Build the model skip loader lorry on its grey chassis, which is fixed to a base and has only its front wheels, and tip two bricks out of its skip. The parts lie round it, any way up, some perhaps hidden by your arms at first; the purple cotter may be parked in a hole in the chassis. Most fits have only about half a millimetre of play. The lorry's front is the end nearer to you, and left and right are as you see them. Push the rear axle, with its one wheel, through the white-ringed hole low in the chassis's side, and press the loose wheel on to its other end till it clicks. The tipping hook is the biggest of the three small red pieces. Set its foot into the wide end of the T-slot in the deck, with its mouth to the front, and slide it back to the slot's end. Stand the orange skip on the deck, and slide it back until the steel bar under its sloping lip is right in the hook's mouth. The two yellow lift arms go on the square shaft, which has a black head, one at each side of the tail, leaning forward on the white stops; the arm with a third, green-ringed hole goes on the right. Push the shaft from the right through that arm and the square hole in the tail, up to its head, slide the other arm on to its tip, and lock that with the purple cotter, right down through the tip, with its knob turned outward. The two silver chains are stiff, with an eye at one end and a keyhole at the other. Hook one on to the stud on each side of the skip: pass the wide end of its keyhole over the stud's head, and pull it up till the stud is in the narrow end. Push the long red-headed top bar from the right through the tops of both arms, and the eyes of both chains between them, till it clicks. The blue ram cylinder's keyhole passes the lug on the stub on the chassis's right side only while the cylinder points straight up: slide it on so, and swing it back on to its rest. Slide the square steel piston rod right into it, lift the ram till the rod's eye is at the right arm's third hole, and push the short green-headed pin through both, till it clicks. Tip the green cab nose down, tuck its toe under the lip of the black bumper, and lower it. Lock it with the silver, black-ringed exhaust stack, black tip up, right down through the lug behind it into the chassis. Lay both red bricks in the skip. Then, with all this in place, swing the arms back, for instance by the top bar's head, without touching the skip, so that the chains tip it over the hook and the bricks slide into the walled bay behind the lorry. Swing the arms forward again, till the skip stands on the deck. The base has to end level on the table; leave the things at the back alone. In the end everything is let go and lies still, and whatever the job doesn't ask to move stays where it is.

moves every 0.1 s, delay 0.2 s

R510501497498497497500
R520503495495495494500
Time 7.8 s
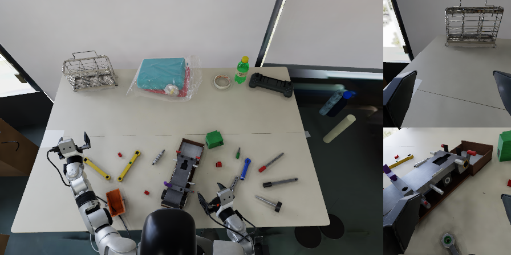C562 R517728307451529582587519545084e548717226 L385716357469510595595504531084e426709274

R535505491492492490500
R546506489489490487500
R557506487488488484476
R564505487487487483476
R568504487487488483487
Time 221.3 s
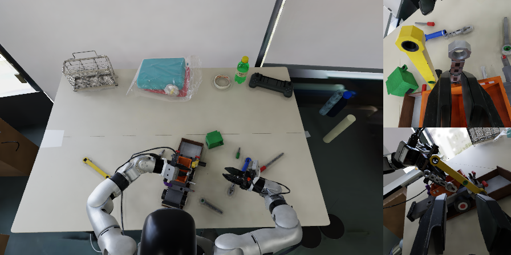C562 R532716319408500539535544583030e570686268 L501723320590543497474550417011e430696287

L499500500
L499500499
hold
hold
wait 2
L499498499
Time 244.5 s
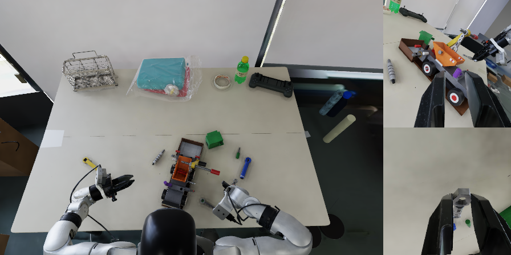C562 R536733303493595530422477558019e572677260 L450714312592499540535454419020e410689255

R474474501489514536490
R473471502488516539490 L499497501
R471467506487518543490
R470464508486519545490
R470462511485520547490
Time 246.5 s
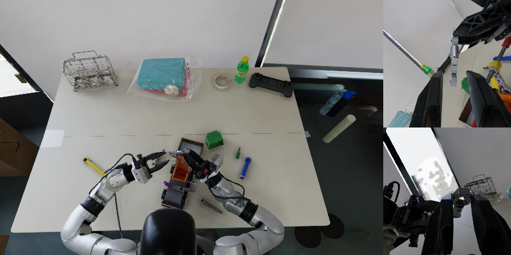C562 R496686326430467563549541577019e563704269 L483691324591493542535567435025e415698266

R498495499 L504498498
R498495499 L503497498
R499496499 L503497498
R499497499 L503497497
R499498499 L503498498
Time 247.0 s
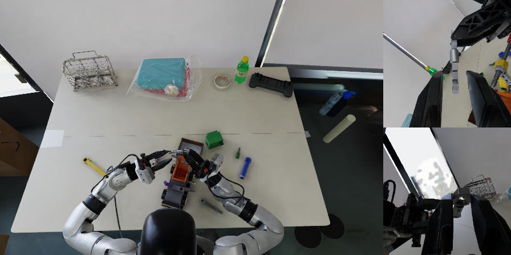C562 R496685326430466563549541577019e563704269 L485690324590494542533573440025e416698268

L502499498
hold
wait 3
L507499504
L512499506
L514500508
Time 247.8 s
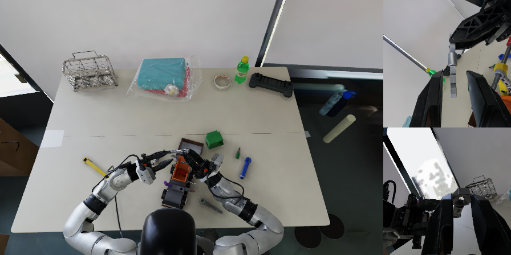C562 R496685326430465562549541577019e563704269 L486690324591493541533573440025e416698268

L510503509
L509502508
L505502506
L505502505
L505501505
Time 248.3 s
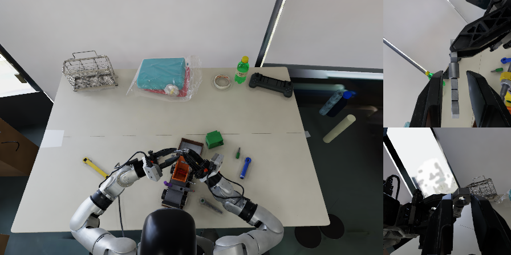C562 R496685326430465562549541577019e563704269 L491689326591492541533573440025e419700272

L507500505
L507500505
L505500504500499500474
L502501503500499500474
L500501502500499500487
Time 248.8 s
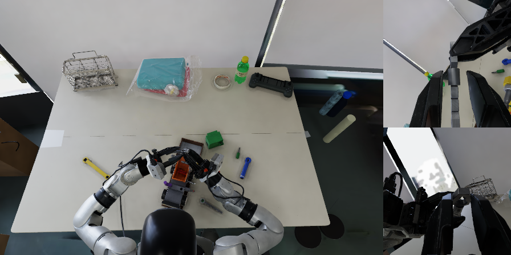C562 R496685326430465562549541577019e563704269 L494689327591492541533573440019e421700275

L500501502499500500489
L500502502499500500489
L500502501499500500489
L500501501
hold
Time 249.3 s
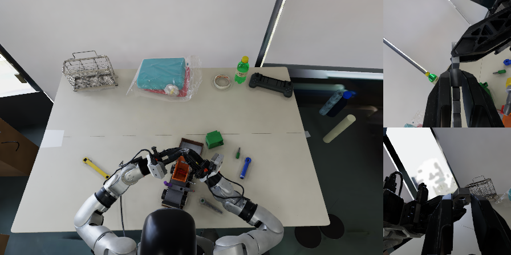C562 R496685326430466563549541577019e563704269 L494689328591492541534573440011e421700275

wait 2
R500500500500500500514
R500500500500500500511
R500500500500500500508
L500498499
L500498499
L500498499
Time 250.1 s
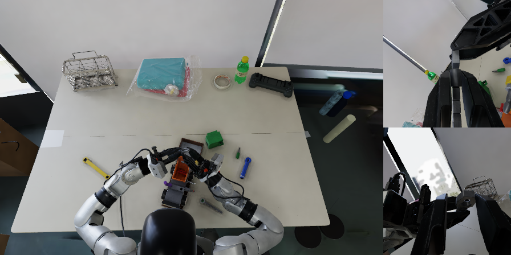C562 R496685326430465562548541577029e563704269 L494690329590493542534572439011e421700275

R509505493 L498495499505501506490
R517508485 L496491500510501513490
R527508482500494487500 L493493501516502523490
R532503482501488476500 L491496501520502529490
R540512485500483463505 L488502503524502535490
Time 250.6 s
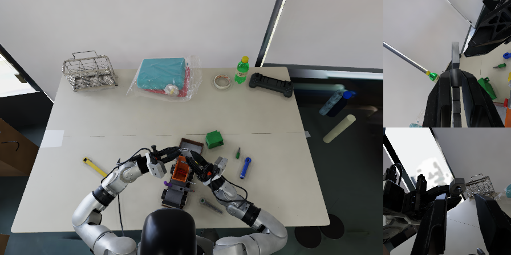C562 R500687323429468562550540577029e566701265 L493688328592499540525579444011e420697276

R544521486499479459505 L487508504526502538490
R547531490499480459500 L486516505527502541490
R547538491499482461500 L484521505527502541490
R539539494499487467500 L483526506528502542490
R533537496499492473500 L483529506528503542490
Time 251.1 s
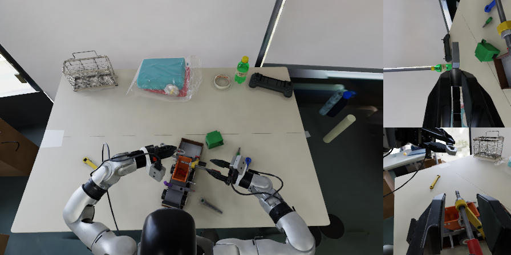C562 R517694316408512537539510592033e572675258 L489689329584535541473594477011e419686278

R525531497499495481500 L484532505528503542490
R520526498499496485500 L483535506528502542490
R514516500499499491500 L483538506529502541490
R510508501499501495500 L484539507529502540490
R507503501499502498500 L486539507527502536490
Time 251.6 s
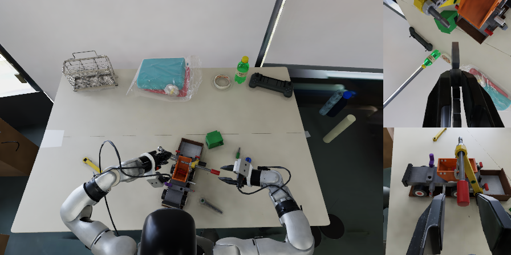C562 R527707314412541524526498597033e572676259 L482702330555561556420559513011e419682278

R506502502499502498500 L487539507525502533490
R506502502499502498500 L494535505519501525490
R506502502499502498500 L501530502515501518490
R505501502 L509520499509500510490
R503501501 L513513498505499505490
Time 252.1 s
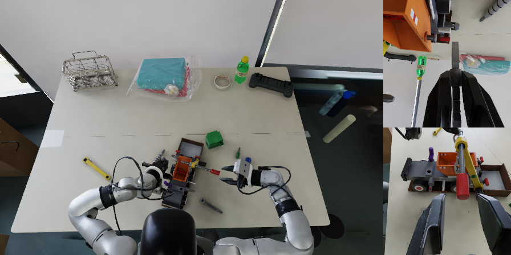C562 R528708314413544524526498597033e572676259 L478719331527561574405508529011e422689281

L509505499
L501503501
L497501502
L498500502
L498500502
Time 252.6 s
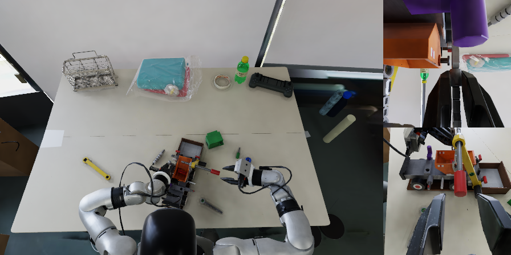C562 R529708314414544525527498596033e572676259 L482724330524559577405500530011e426694283

L499500502
hold
hold
hold
hold
L502500499
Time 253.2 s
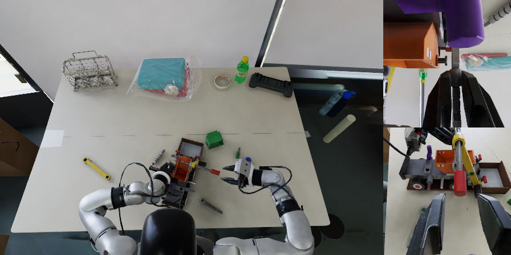C562 R529708314414544525527498596033e572676259 L482724330523559578404500529011e426694283

L504500499500501500490
L504500499
hold
hold
hold
hold
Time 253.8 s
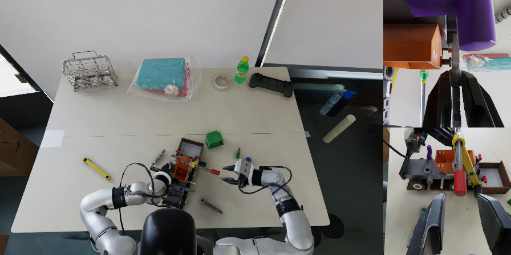C562 R529708314414544525527498596033e572676259 L483724330524559577404500530012e426694284

L501498500
L502498500
L502499500
L502500499
L501501500
hold
L502500500
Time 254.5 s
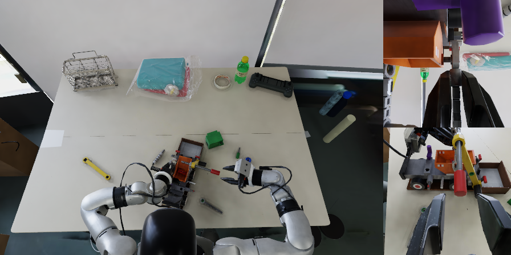C562 R529708314414544525527498596033e572676259 L483724330524558578404499530012e427694284

L502498500
L501499499
L500499497
L501500497
L501502496
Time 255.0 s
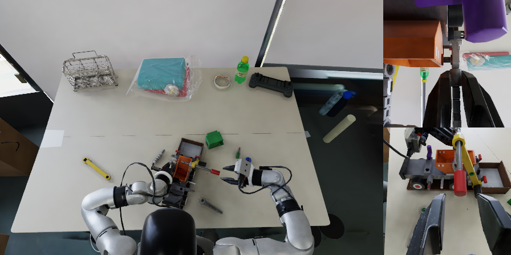C562 R529708314414544525527498596033e572676259 L483724330523558578404499529012e427694285

L502503498
L503502500
L504501500
L503500500
L504500498
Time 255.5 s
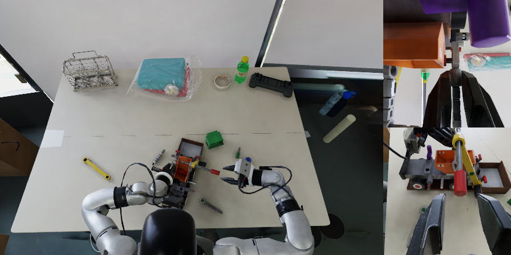C562 R529708314414544525527498596033e572676259 L484724330524559578405499530012e428695285

L504499498
L503499499
hold
hold
hold
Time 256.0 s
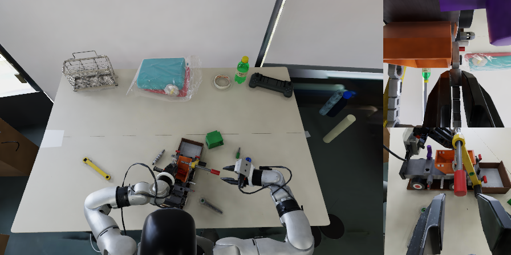C562 R529708314414545525527498596033e572676259 L485724329524558578405499530012e429695285

L501497499
L500495499
L500494498
L500493498
L500495499495501501490
L501497501491501503490
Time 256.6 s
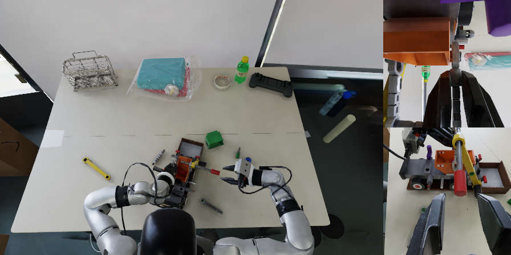C562 R529708314414545525527498596033e572676259 L485723329523559578404499529012e429694286

L500500503487501504490
L499503503485500504490
L499504501489500503490
L499503499494500501490
L499501499
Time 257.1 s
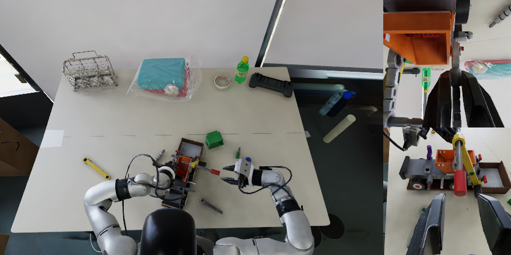C562 R529708314414545525527498596033e572676259 L485722330521570569405499530012e430689288

hold
hold
R495502502498500501500
R491504503496500501500
R488505504495500501500
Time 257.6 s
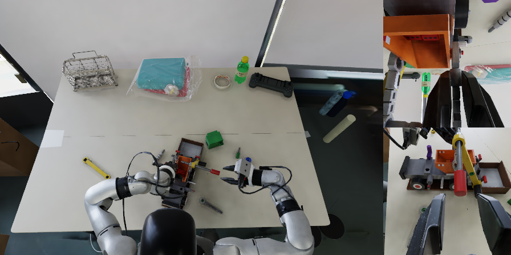C562 R529709314414545525527498596033e572676259 L485722330520572566405499531012e431689289

R490506503495500501500
R493504501497500500500
R494503501
R493502501
R491502502
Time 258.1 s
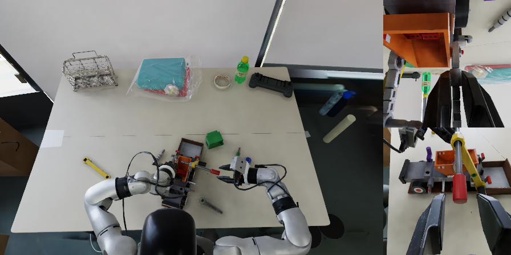C562 R525710316414545523527504596033e572679261 L485722330521572566405499531012e431688289

R490503502
R493502502
R496500501500499501467
R497499500500500501467
R497499500501500501481
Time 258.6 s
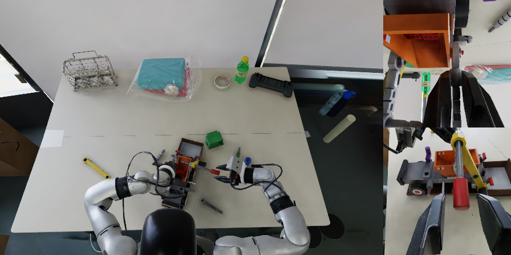C562 R523712316414546523528504596026e572680262 L485722330521572566405499531012e431689289

R498499500501499501485
R498498500500500501485
R498499500500500501485
R498499500
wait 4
R500497500499500497490
R500496500498500495490
R501495500498500493490
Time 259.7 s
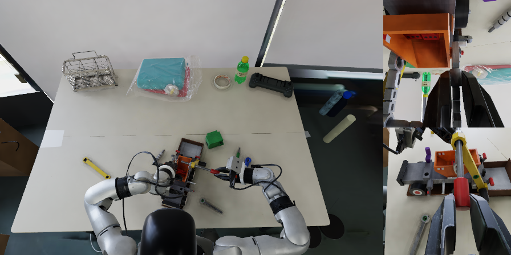C562 R523712316414546523528505596015e572680262 L485722330521572566405499531012e431689289

R503495500498500492490
R500497501498500494490
R497499501499500496490
R495501502
R495501502
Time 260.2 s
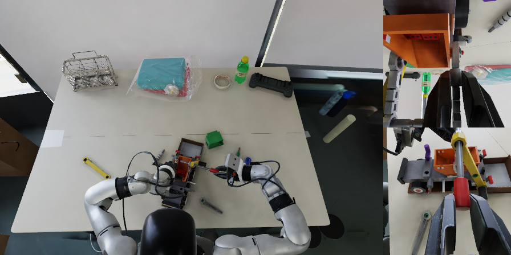C562 R522710317418553522529505596015e571678263 L485722330521572566405499531012e431689289

R495501503
R495501503
R494501503
R494501503
R497501502
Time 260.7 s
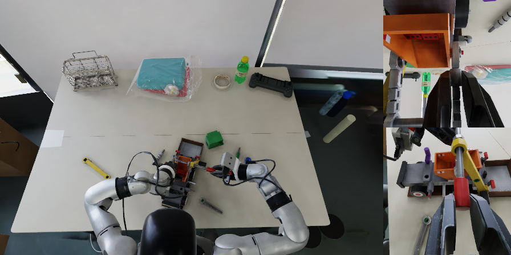C562 R519710317418553521529506596015e571679265 L485722330521572566405499531012e431689289

hold
hold
hold
R502501501
hold
hold
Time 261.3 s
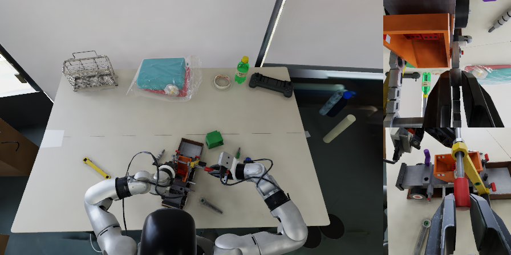C562 R517710318418553521528506596015e571680266 L485722330521572566405499531012e431689289

hold
hold
R498500501
R495500502
R494500502
R494501503
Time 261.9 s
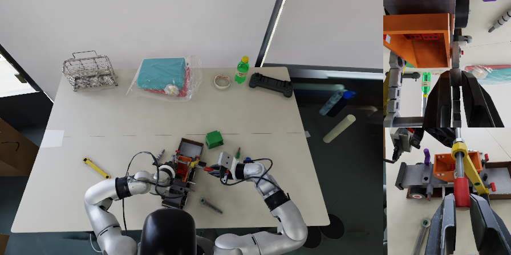C562 R517710318418554521528505596015e571680266 L485722330521572566405499531012e431689289

R494501502
R494501503
R494501502
R494501503
R496500502
